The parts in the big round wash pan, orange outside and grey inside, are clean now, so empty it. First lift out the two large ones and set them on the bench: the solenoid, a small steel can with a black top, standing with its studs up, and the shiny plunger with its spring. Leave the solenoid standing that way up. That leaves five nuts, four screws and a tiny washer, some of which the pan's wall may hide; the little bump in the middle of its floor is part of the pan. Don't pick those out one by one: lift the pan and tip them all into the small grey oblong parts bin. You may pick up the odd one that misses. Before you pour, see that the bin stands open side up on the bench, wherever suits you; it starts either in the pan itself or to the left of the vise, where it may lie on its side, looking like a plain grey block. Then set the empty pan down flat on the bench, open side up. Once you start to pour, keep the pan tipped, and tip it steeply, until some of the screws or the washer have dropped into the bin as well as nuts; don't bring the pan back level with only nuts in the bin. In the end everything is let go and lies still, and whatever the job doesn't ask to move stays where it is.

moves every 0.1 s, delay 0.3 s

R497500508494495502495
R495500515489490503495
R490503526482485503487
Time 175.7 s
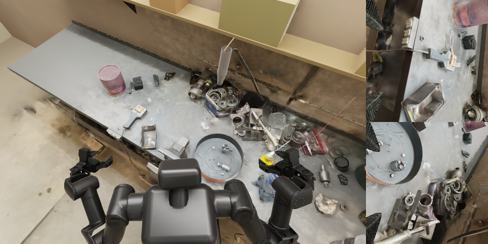C558 R597752358467559574591500541095e590760264 L375787379526559577595500468095e401772264

R485506533477483504489e564436545
R484507531480487502487e548442544
R488509525485492499491
R487510519490495499492
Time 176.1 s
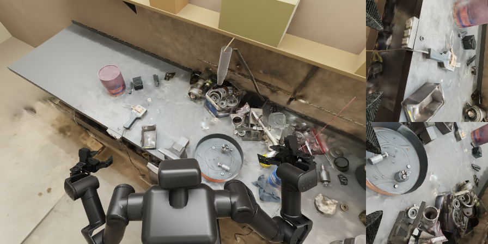C558 R592754368450571550581518555085e604748273 L375787379526559577595500468095e401772264

R488510517492498499495
R486512516494500498493
R485514516495501497495e509476518
R484515514496502497494e510468512
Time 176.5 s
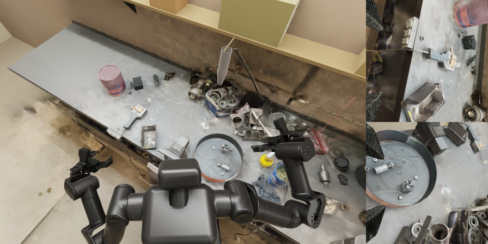C558 R587759376447578533577528557075e615734287 L375787379526559577595500468095e401772264

R486516514496504495500e510467513
R484519513497506494500e506476513
R484519512499507494500e503486513
R485518510500507494500
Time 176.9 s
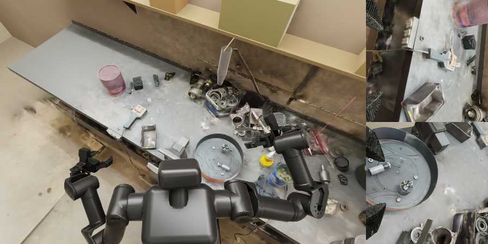C558 R580765381451582530580528553068e617727293 L375787379526559577595500468095e401772264

R485518509500507495500
R483517509502508495500
R483519509503509494500e503488496
R479526507503511493495e506482491
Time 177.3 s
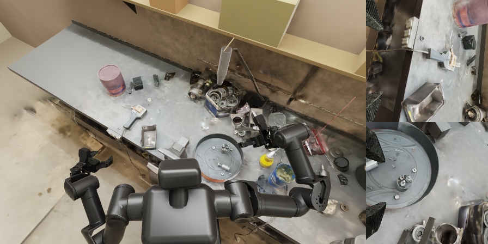C558 R574773385462586533587521545068e618723297 L375787379526559577595500468095e401772264

R481538498501512489495
R478538495502512490500
R477533496503511491500
R485520495501505495500
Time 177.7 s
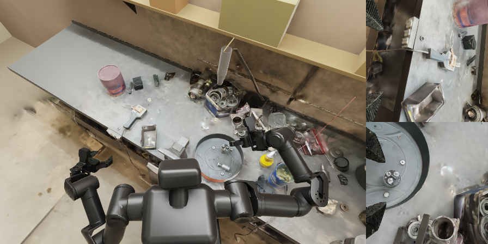C558 R567782390479587545595508529065e618721297 L375787379526559577595500468095e401772264

R493505496
R500498502
hold
hold
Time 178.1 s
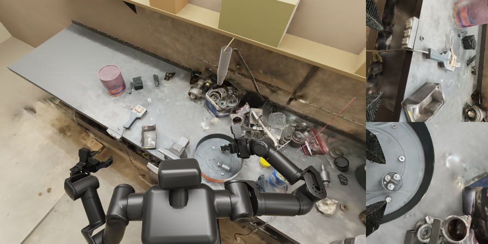C558 R561791389490587548598500520063e618721298 L375787379526559577595500468095e401772264

hold
R498510508
R496521516
R495529518
R493532517
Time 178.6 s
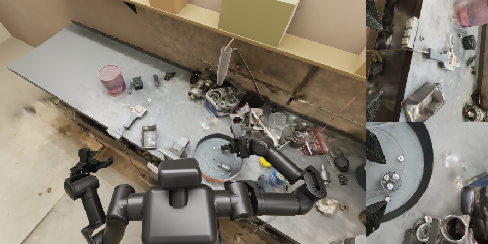C558 R561791390490587548598500520063e618722299 L375787379526559577595500468095e401772264

R493533508
R495532502
R497527499
R498524497
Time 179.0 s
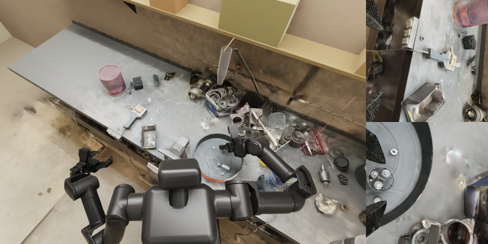C558 R561805396491587549598499521063e614732303 L375787379526559577595500468095e401772264

R498514498500500501460
R498506497499500501460
R499502498499500501460
R500501499500500500460
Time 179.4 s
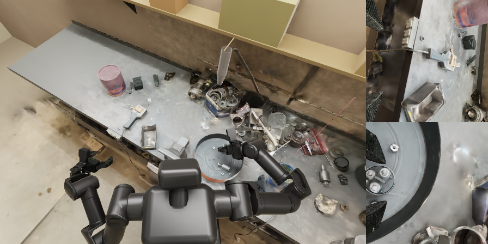C558 R560813396490586549598499521056e612737302 L375787379526559577595500468095e401772264

R500501499500500500460
R500501499500500500460
hold
hold
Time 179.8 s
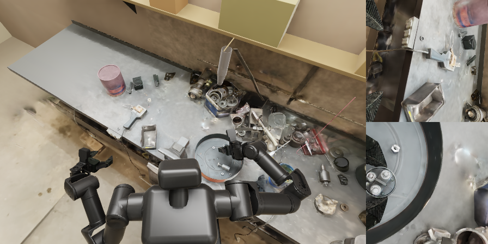C558 R560813396490586549598500521049e612737302 L375787379526559577595500468095e401772264

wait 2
R500488500
R500475500
R501452505
R502436508
R503438518503501499490
R503446528503503499490
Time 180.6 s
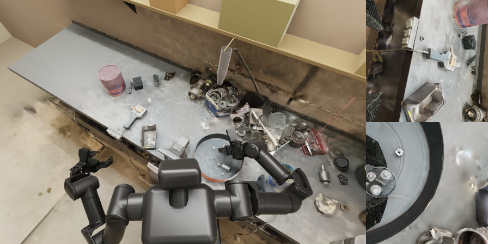C558 R559806394489588546598501520050e613734304 L375787379526559577595500468095e401772264

R502471549503506500490
R500492565503507501490
R495504571502507502490
R492505573502507503490
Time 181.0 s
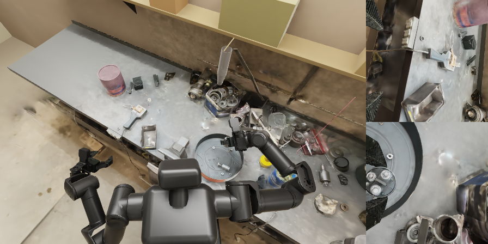C558 R562789403493588547599499516050e611731313 L375787379526559577595500468095e401772264

R489510570502506502490
R487514566502505501490
R486525547502502502490
R489533530502501502490
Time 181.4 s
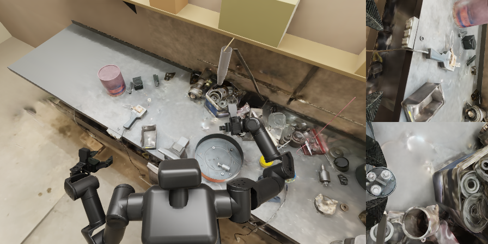C558 R563796430498587548600499506050e598739330 L375787379526559577595500468095e401772264

R495532513
R496525506
R496516504
R497512502
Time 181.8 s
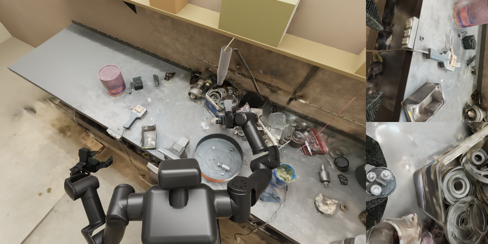C558 R560809443499587549600500503050e588741339 L375787379526559577595500468095e401772264

R498504503
R498501501
hold
hold
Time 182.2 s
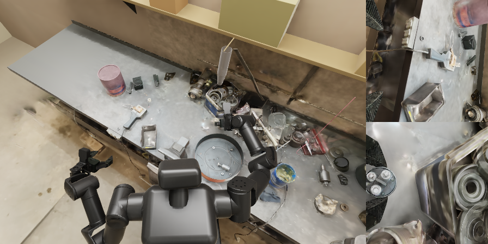C558 R559814444498586550600500503050e587743339 L375787379526559577595500468095e401772264

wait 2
R499501500499500500519
R499501500499500500519
R499500499500500500517
R499497501501500500508
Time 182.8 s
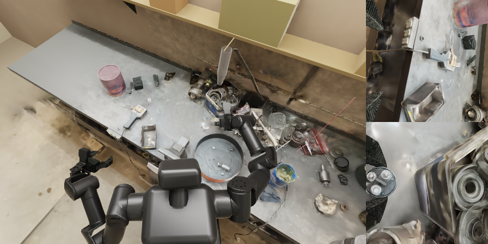C558 R559814444498586550600500503050e587743339 L375787379526559577595500468095e401772264

R501498501
R502499501
R502499501
hold
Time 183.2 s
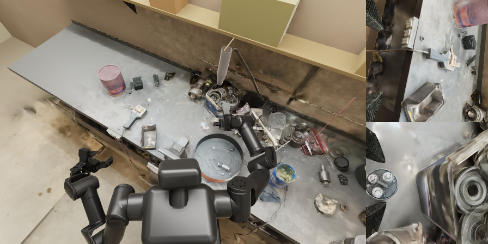C558 R558815443498587550600500503067e586743339 L375787379526559577595500468095e401772264

R501484499
R500470497
R498452493501497501500
R497443486501495501500
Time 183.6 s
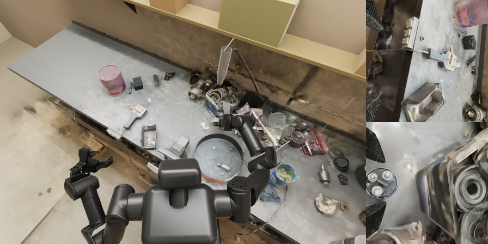C558 R559813442499587549600500503067e587742339 L375787379526559577595500468095e401772264

R493463467503485503490
R486489448504475505490
R496509428500472501485
R502510421498472498489
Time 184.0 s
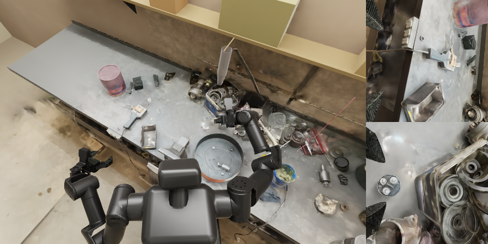C558 R555793436489585551599504514066e595738334 L375787379526559577595500468095e401772264

R510507421497474495490
R513505421496475493494
R517503421495476491494
R520502421494477490500
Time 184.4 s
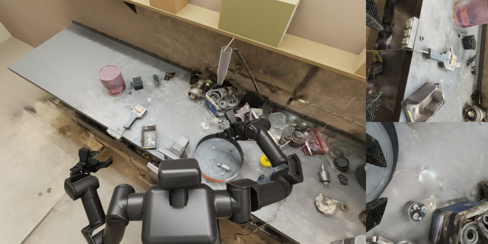C558 R553795407468585542585506552051e610728316 L375787379526559577595500468095e401772264

R524501422493479489500
R528501423493481487500
R526502437494485488500e486423483
R520500451495489491500e486448487
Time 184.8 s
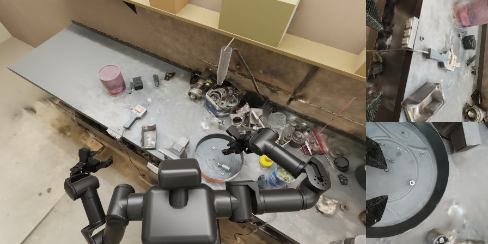C558 R556793382465589529566502575046e619706302 L375787379526559577595500468095e401772264

R511501473496495495500
R504501490
R500500498
R500501498
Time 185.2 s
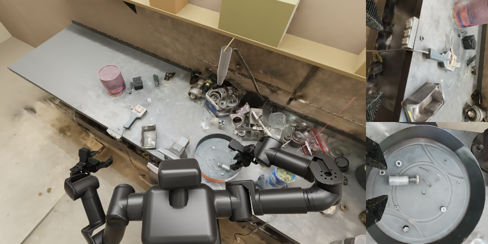C558 R565793359473595516550500587045e616678295 L375787379526559577595500468095e401772264

R500501498
R500501498
hold
hold
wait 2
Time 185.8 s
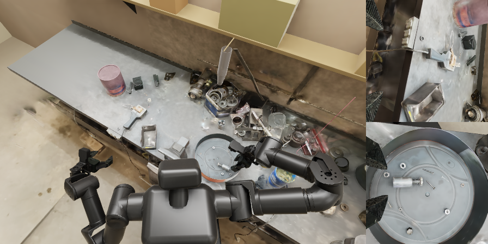C558 R565793359474595515550500587045e616678295 L375787379526559577595500468095e401772264

R491512504500498500500
R483523509500496500500
R477533511500496502500
R476539511500497502500
R482540504
R484538501500500504500
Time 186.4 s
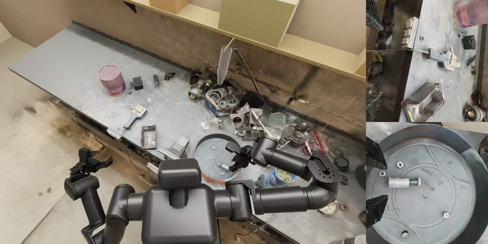C558 R561801362475596515546498589045e618691298 L375787379526559577595500468095e401772264

R494532499
R496526497
R498514499499501501460
R499505499499501500460
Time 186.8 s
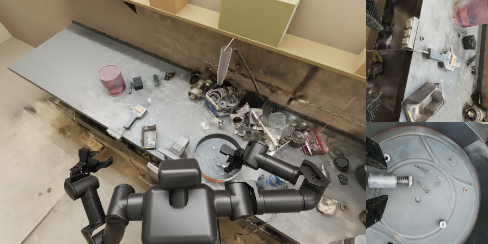C558 R557816363473595514544499590045e620712300 L375787379526559577595500468095e401772264

R500501501500500500463
R500500501500500500472
R500500501500500500472
R501500501500500500471
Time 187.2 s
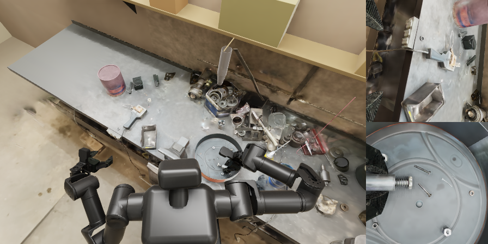C558 R557819363473595514544500590029e619717300 L375787379526559577595500468095e401772264

hold
hold
hold
hold
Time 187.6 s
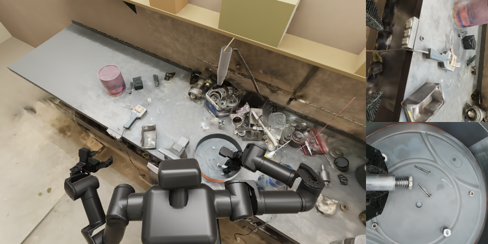C558 R556819363472595514544500590029e619715300 L375787379526559577595500468095e401772264

R500487500
R500473500
R501451504
R502437505
R498437519505507501490
R493444529507516504490
R485462539509522507490e501504500
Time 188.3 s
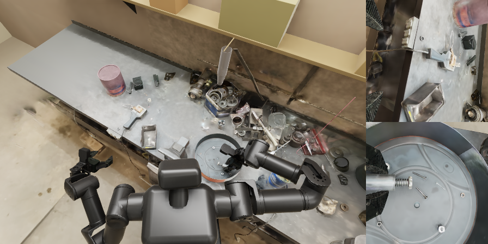C558 R555806361471595511545503589029e620706301 L375787379526559577595500468095e401772264

R484478546510526508490e502537505
R481492540506524509490
R477492542505521508490
R478495548504521506490e479582532
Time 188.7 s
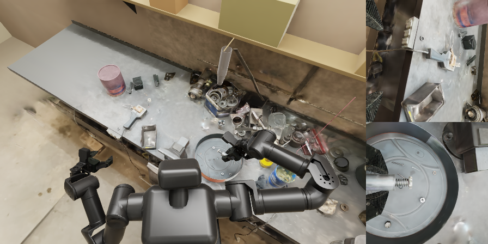C558 R552788374471591530571499571029e619702302 L375787379526559577595500468095e401772264

R476501548502520506490e472573537
R471506557500521506490
R476511564497522503490
R475515567495519501490
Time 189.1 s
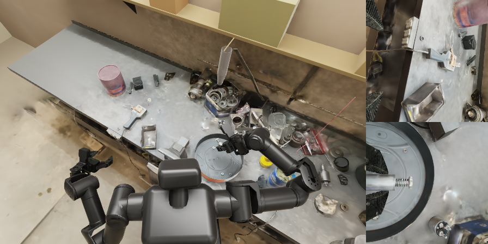C558 R546788392477587543589501545029e612726313 L375787379526559577595500468095e401772264

R478517567493516499490
R480519561492513498490
R484518556492510498490
R487527542493507498490
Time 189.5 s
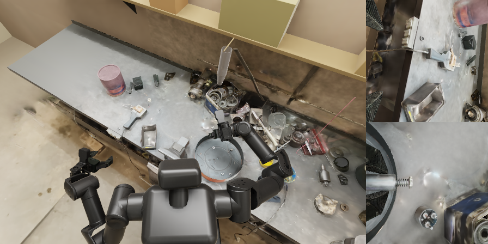C558 R540797417491591540599502516029e595739333 L375787379526559577595500468095e401772264

R489535532495505499490
R492535515497502499490
R495528505
R496520502
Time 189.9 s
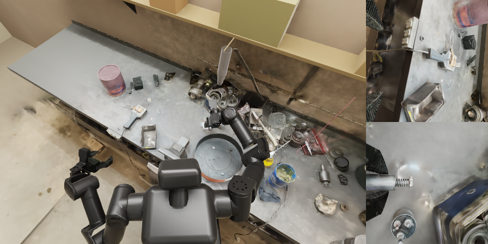C558 R537810435499595531600500504029e577738349 L375787379526559577595500468095e401772264

R498515500
R498507500
R498502500
hold
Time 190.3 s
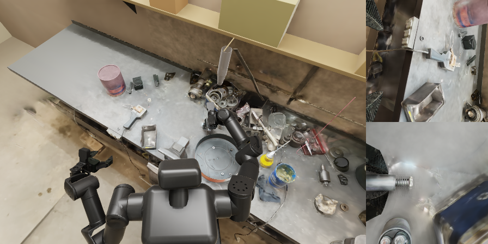C558 R536819436500595531600499503029e571739351 L375787379526559577595500468095e401772264

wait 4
R499501499500500500518 L510491503498505500495
R499500499500500500518 L520482505497510501495
R500500499500500500516 L536467511496517502488
R500498501500500500508 L547461513494522502489
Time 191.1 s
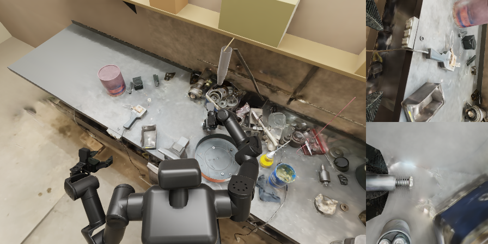C558 R536820437499595531600500503029e571739351 L376786379528560575594498466095e397770266

R501485500 L553457516494525503484
R501472499 L556459516493525503488
R506454495 L558463516493523503484
R512443488 L559465516494522504488
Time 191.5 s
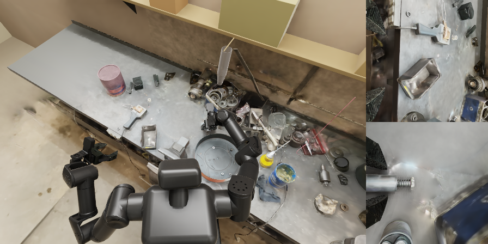C558 R535820436499595530600499503045e571739351 L391774383544565562583496444083e384763274

R527450474 L560471515494519503485
R539461461 L559475515495517503489
R548470454 L551481513497513503489
R548471454 L542486511498509503493
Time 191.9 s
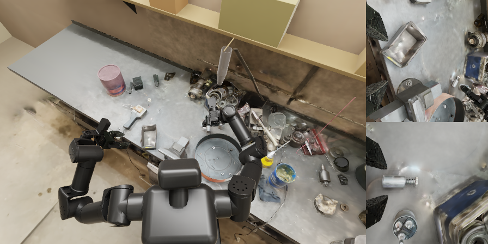C558 R538798429498595530600501504046e580737347 L419760388559573534558490419064e371746299

R548471453e557468455 L539491509498507502492
R548470453e555457452 L538493509498506502494
R552468453501501497500 L543497510498505502492
R550468453 L550499510499504503494
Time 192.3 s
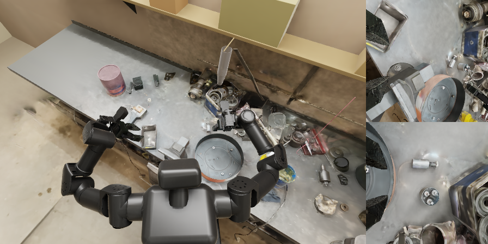C558 R552787413497595530600502504046e597734334 L436755392561576522547488413054e372738317

R549469452 L554504509499502503491e510459534
R549468452 L557504512499500504494e517459537
R549468452 L564509511499498504493e528469541
R551467451500501496500 L565513510500497504495e536481540
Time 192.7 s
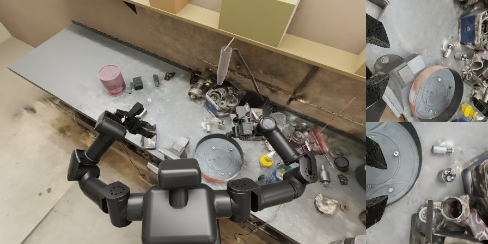C558 R571772391497595531600502504046e616711310 L454756396560578516542486410045e379731332

R550468452500502496500 L562518509500495504494e540494535
R548467455500502497500 L558522508500494504500e544506530
R537473466 L555527507500492503500e543514523
R528478476 L553530504500492502500
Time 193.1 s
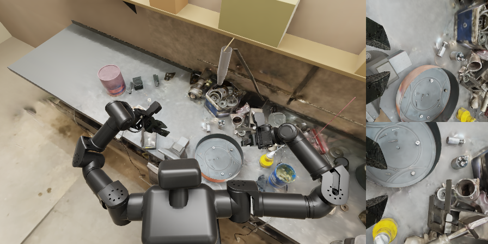C558 R588760372497595530600501505046e618687287 L476761399556581518546488412037e388725343

R514488488e492490482 L551539503501490503500
R506494498e495490492 L553544503502487504500
R502499499 L554548498501486503500e538521505
L551549497501486503500e539522502
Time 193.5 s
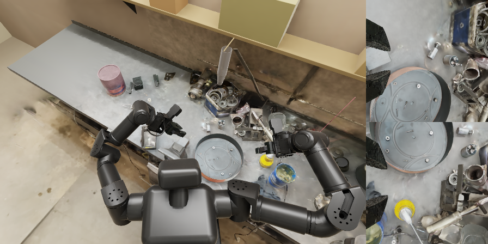C558 R599752361498595531600500504046e615679273 L497772404549582529559494419035e404730351

L537541498501489503500
L529533496501492502500
L513517499501495501500
Re498495499 L506508495
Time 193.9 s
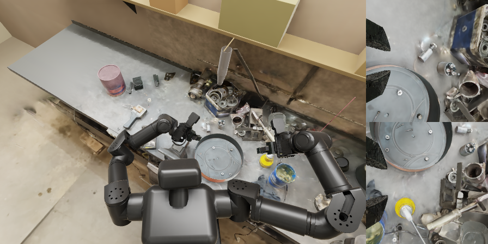C558 R599752361499595531600500503046e614678272 L517789405539583541574499432035e418738352

Re498495499
hold
hold
hold
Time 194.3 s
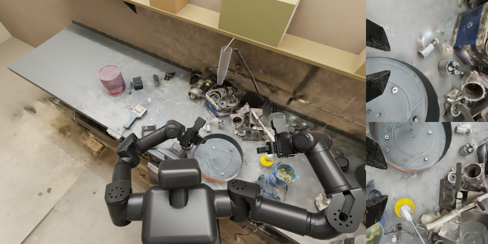C558 R599752361499595531600500503046e613677271 L520793404536583543576500435035e423742352

L501514503
L501527505
L502539504
L504541505
L504539504
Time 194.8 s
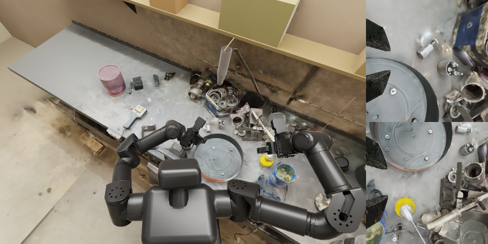C558 R599752361499595531600500503046e613677271 L520798406536582544577500436035e424743351

L504536504
L504529503
L503523501
L502512500499500500465
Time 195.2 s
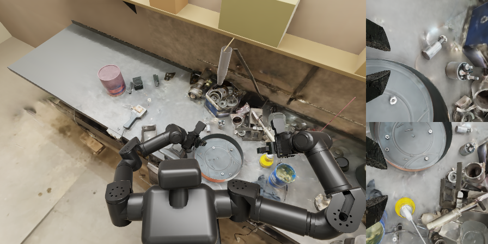C558 R599752361499595531600500503046e613676271 L522813409537582543577500436035e426746349

L500505499499500501465
L500500500500500500474
L500499500500501500493
L499500501500500500495
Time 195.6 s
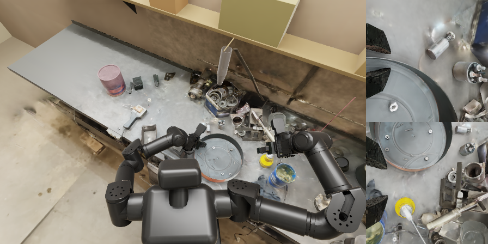C558 R599752361499595531600500503046e613676271 L523819409536583543577500436007e428748348

L500500500500500500495
L500500500500500500495
hold
hold
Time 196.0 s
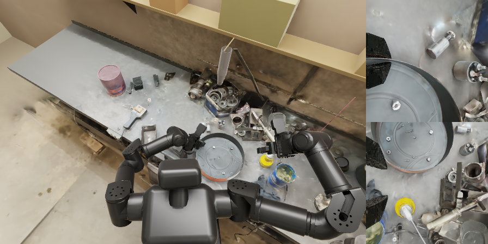C558 R599752361499595531600500503046e613676271 L523819409536583543576500435005e428747349

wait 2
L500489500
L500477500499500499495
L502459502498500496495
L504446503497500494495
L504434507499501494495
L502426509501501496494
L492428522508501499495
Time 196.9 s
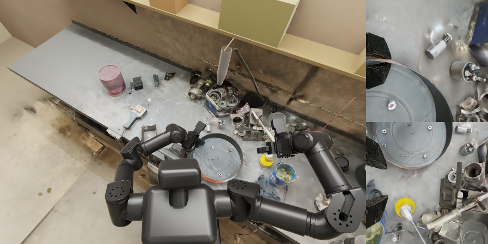C558 R599752361499595531600500503046e613676271 L522810408537584539577497436006e427744350

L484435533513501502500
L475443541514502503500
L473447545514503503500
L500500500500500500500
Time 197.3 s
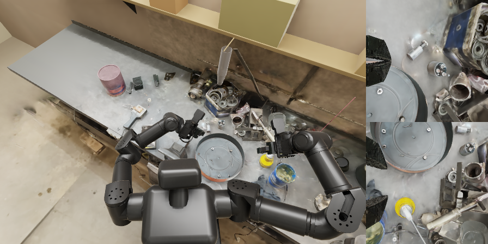C558 R599752361499595531600500503046e613676271 L519781415539580545576500434000e424734355

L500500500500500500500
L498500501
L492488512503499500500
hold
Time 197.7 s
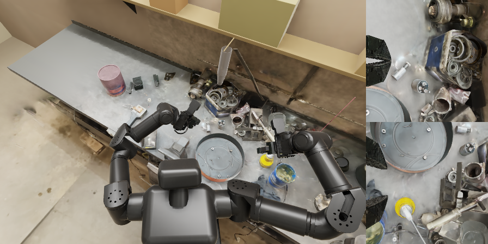C558 R599752361499595531600500503046e613676271 L516774421540578549573505432000e421727357

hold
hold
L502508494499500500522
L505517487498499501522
